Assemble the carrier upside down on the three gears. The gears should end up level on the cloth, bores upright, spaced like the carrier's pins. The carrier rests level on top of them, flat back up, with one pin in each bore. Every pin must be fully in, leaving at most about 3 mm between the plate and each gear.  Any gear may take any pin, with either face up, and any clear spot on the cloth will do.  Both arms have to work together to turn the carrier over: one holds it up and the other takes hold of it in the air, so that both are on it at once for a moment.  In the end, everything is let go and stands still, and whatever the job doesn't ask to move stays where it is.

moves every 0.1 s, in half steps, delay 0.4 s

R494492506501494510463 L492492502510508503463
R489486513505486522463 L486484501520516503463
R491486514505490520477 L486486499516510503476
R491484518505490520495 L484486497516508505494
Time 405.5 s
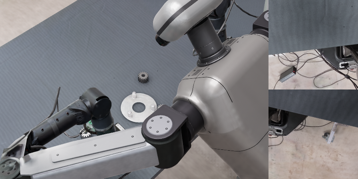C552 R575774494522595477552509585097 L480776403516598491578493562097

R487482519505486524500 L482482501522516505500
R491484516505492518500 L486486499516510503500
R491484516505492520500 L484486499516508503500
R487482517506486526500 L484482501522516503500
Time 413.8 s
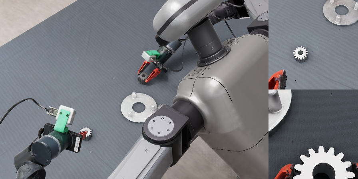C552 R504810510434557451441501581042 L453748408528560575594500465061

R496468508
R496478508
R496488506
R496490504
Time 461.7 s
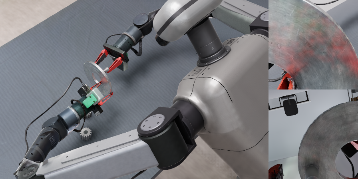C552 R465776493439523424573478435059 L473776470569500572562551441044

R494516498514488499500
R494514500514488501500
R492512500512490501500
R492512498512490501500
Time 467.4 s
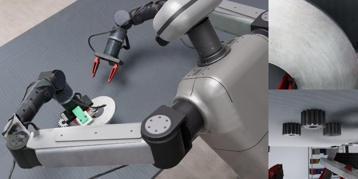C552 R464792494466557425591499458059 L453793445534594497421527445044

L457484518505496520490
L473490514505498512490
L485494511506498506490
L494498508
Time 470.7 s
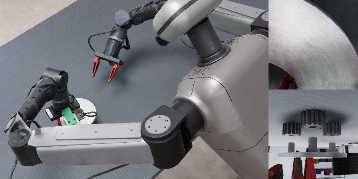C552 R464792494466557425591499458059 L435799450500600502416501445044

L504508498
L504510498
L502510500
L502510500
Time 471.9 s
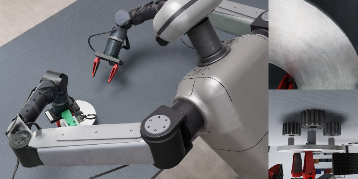C552 R464792494466557425591499458059 L434802450500600502416501445044

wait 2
L500502500
L500504500
L502506500
L500506500
L500506500
L500504500
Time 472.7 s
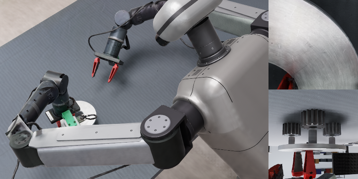C552 R464792494466557425591499458059 L435802450500600502416501445044

L500506500
L500506498
L500506498
hold
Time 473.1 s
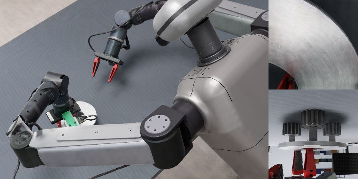C552 R464792494466557425591499458059 L435803450500600502416501446044

hold
hold
hold
L500506500
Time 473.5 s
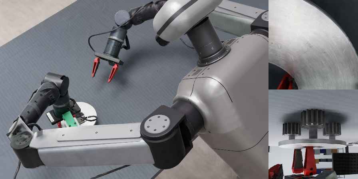C552 R464792494466557425591499458059 L435804450500600502416501446044

L500508500
L500510500
L500508500
L502508500
L500506500
L500506500
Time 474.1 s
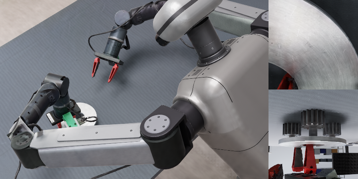C552 R464792494466557425591499458059 L435805450500600502416501446044

L500506500
L500506500
L500506500
L500504500
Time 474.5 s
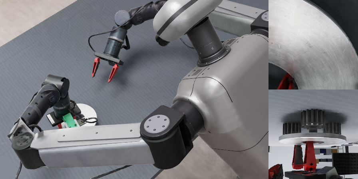C552 R464792494466557425591499458059 L435806450500600502416501446044

L502504500
L502506500
L502506500
L500506500
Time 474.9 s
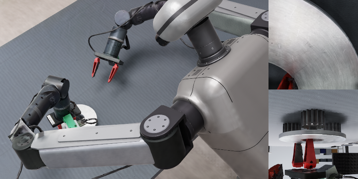C552 R464792494466557425591499458059 L435808450500600502416501446044

L500504502
L500504502
hold
hold
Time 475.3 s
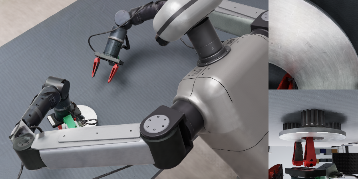C552 R464792494466557425591499458059 L435809449500600502416501446044

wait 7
L500502500502500502517
L500502500502500502517
L500500498500500500515
L500500492
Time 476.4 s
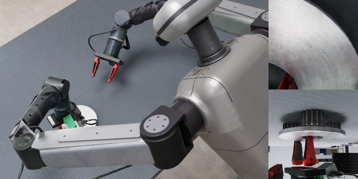C552 R464792494466557425591499458059 L435809450500600502416501446044

L500500496
hold
hold
L500488496
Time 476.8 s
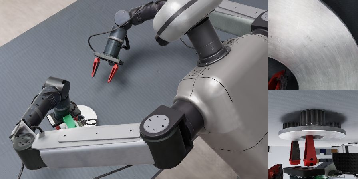C552 R464792494466557425591499458059 L434809451499600504416501446059

L500476498
L498468500
L496466500
L496468498
L496474498
L496474498
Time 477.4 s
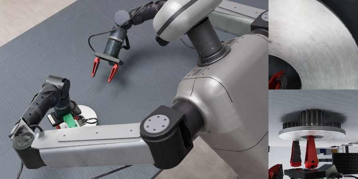C552 R464792494466557425591499458059 L435807451499600503416501446059

L496470498
L498466498
L496466498
L496468498
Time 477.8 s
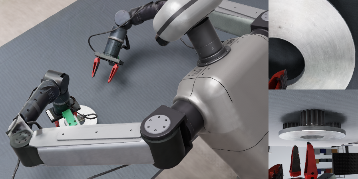C552 R464792494466557425591499458059 L435801451499600503416501446059

L496474498
L498486500
L498496498
hold
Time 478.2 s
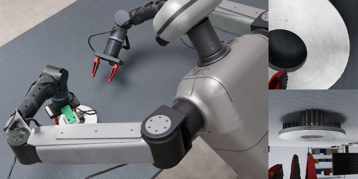C552 R464792494466557425591499458059 L435796451499600503416501446059

hold
hold
hold
hold
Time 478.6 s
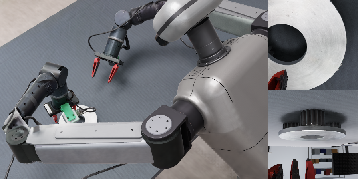C552 R464792494466557425591499458059 L434793451499600503416501446059

hold
hold
hold
hold
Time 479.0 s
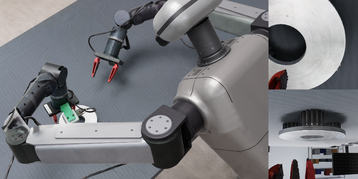C552 R464792494466557425591499458059 L434793451499600503416501446059

hold
hold
hold
hold
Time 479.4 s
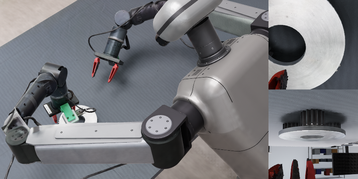C552 R464792494466557425591499458059 L434793450499600503416501446059

done
